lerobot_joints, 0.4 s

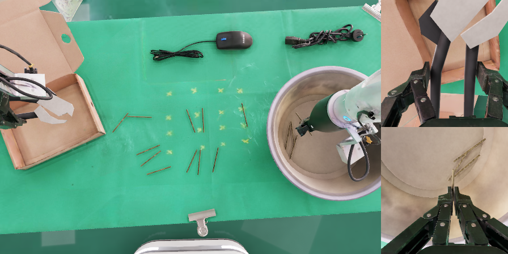R joints -62 49 69 77 -92 -62 -84, 392 -312 104, 5 -2 -100, -53 85 -4, 4. L joints -120 51 90 -55 95 86 -22, 430 372 177, 2 4 -100, -99 -12 -2, 64. Camera 252 -20 953, 16 0 -99, -2 -100 0
{"right_j1.pos": -62.0, "right_j2.pos": 49.0, "right_j3.pos": 69.0, "right_j4.pos": 77.0, "right_j5.pos": -91.7, "right_j6.pos": -62.0, "right_j7.pos": -84.2, "right_grip.pos": 4, "left_j1.pos": -120.2, "left_j2.pos": 51.5, "left_j3.pos": 89.9, "left_j4.pos": -54.6, "left_j5.pos": 94.7, "left_j6.pos": 85.5, "left_j7.pos": -22.0, "left_grip.pos": 65}

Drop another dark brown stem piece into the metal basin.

{"right_j1.pos": -59.0, "right_j2.pos": 53.2, "right_j3.pos": 69.8, "right_j4.pos": 75.9, "right_j5.pos": -89.5, "right_j6.pos": -65.9, "right_j7.pos": -84.1, "right_grip.pos": 27, "left_j1.pos": -120.2, "left_j2.pos": 51.5, "left_j3.pos": 89.9, "left_j4.pos": -54.6, "left_j5.pos": 94.7, "left_j6.pos": 85.5, "left_j7.pos": -22.0, "left_grip.pos": 23}
